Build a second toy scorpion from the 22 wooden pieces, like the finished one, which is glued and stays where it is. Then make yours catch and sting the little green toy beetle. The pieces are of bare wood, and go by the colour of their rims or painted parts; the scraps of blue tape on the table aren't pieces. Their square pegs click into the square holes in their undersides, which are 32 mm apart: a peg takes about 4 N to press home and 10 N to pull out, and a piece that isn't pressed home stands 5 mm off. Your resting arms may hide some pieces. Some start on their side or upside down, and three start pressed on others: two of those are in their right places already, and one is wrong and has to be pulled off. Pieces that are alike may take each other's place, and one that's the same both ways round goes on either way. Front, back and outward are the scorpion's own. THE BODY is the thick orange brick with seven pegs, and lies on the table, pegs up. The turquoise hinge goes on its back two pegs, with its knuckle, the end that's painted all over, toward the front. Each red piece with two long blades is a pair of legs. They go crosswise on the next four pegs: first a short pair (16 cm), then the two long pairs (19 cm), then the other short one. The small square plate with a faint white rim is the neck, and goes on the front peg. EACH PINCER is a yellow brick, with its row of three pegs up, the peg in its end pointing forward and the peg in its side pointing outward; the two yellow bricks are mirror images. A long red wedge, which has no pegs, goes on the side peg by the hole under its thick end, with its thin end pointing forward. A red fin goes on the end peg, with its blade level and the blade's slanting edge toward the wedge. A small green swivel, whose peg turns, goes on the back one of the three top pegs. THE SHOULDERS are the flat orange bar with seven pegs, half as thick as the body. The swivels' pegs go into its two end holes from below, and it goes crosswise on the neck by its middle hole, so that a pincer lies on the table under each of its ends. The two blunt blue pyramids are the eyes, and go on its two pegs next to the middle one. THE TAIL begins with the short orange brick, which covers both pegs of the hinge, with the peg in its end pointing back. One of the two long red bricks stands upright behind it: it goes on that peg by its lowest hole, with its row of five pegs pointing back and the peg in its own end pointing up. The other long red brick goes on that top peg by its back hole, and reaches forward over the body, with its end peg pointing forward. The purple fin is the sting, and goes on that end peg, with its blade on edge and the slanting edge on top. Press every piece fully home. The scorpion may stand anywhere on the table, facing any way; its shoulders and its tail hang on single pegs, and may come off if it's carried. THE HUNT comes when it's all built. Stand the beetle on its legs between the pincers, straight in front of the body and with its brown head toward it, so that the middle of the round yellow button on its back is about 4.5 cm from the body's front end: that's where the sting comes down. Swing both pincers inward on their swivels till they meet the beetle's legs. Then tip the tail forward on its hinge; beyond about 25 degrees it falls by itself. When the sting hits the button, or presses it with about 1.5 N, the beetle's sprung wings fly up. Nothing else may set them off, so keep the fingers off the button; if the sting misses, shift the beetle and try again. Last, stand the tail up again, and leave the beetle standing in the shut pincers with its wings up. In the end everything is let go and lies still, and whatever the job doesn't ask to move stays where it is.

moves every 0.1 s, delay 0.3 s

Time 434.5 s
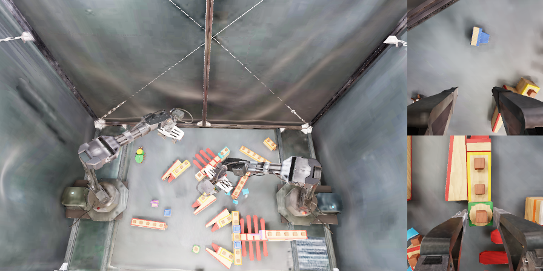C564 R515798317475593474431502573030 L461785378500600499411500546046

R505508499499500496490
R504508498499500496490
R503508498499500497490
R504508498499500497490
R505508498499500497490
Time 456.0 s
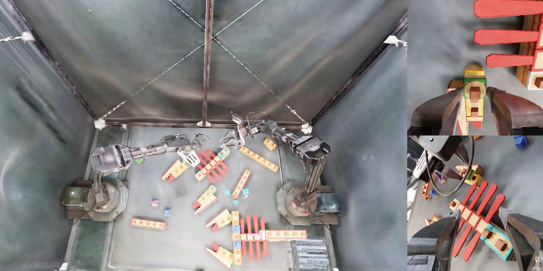C564 R526777370411537475505564577047 L483795353500600499432501574030

R501497500
R500496500
R501498500
R501497500
R501497500
R500498499
R500497499
R500497499
R500497499
R500497499
R500498499
R500498499
R501497500
R500498499 L500501500
R500497499 L500503500500500501490
R500497499 L500504499
R500498499 L501503499
R500497500 L500503499500500501490
R500498499 L500503499
R500498499 L500504499
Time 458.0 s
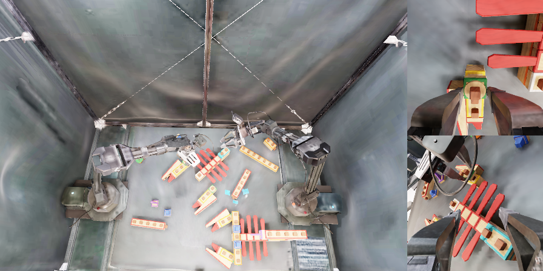C564 R526777370411537475505564577047 L483796353499600498432500573030

R500497499 L500503499
R500498499 L500503499500501501490
R500497499 L500504499
R500497499 L500502499
R500498499
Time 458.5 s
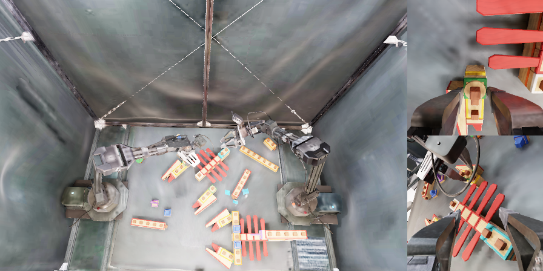C564 R526777370411537475505564577047 L482797353498600498431500573030

R500497499
R500497499
R500497499
R500498499
R500497499
R500498499
R500498499
R500497500
R500497500
R500497500
R499497499
R500498500
R500497500
R500497500
R500497500
R500497500
R500497500
R500497499
R500497500
R500497500
R500497500
R500497500
R500497499
R500497500 L499502499
R500498499 L500504499499500501490
R500497500 L498506499500500502490
R500497500 L497508499
R500497500 L497508499499500503490
R500497500 L498508500498500503490
R500497500 L497510500497500501490
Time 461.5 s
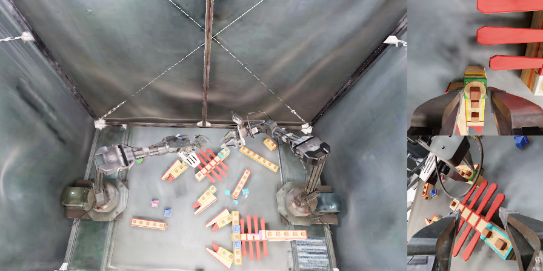C564 R526777370411537475505564577047 L482798353496600498432499573030

R500497500 L495511501497500499490
R500498500 L495511499499500498490
R500497500 L494510496502499499490
R500498500 L495509495501499501490
R500497500 L496508495500500503490
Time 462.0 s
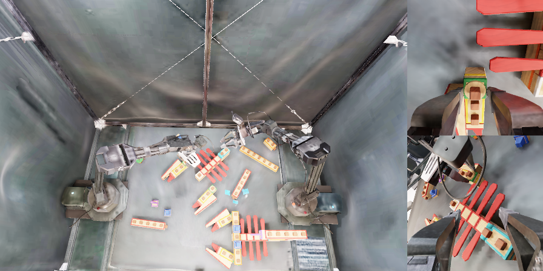C564 R526777370411537475505564577047 L482799353497600497432500573030

R499498500 L496509496498500504490
R500497500 L497509497498500503490
L496509497
R500498500 L497509497
L497508498
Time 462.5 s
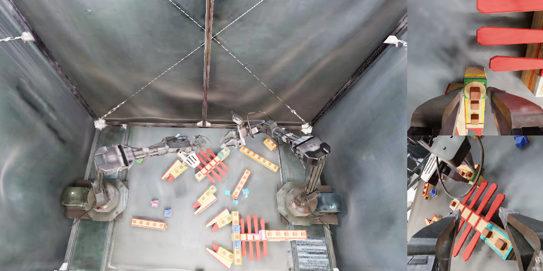C564 R526777370411537475504564577047 L482799353497600498432500573030

R500498500 L497508498
R500497500 L496508497
L496509498
R500498500 L496508497
L496508497
L496509498
L496509498
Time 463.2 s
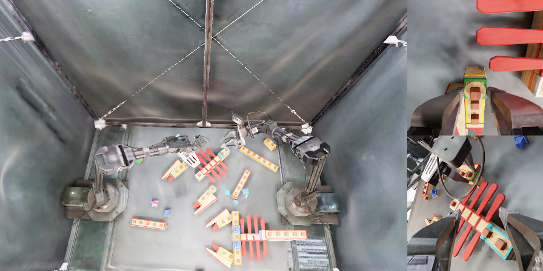C564 R526777370411537475504564577047 L482799353497600498431499573030

L496509498
L496509498
L496508498
L496509497
L496507499
L496505500500500501490
L497504501
L498502500
L499502501
L500502501
L501502501
L502502501
L502502503
L503502503
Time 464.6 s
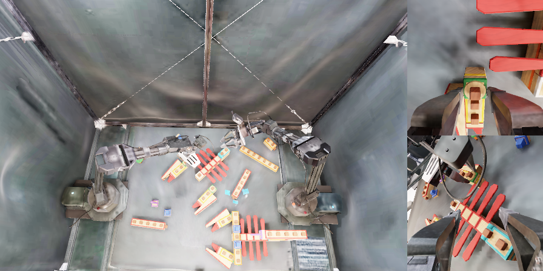C564 R526777370410537475504564577047 L482799353496600498432499573030

L503502502
L502502502
L501502502500500499517
L501502501500500499517
L500502501500500499515
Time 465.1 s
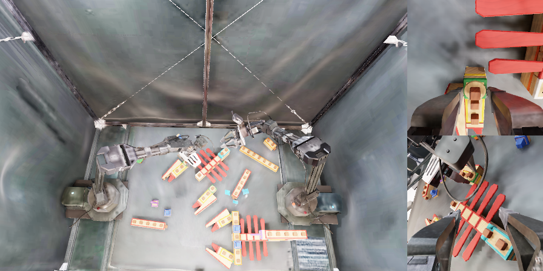C564 R526777370410537475504564577047 L483799353496600497432499573030

hold
hold
hold
hold
R502500498499500499500
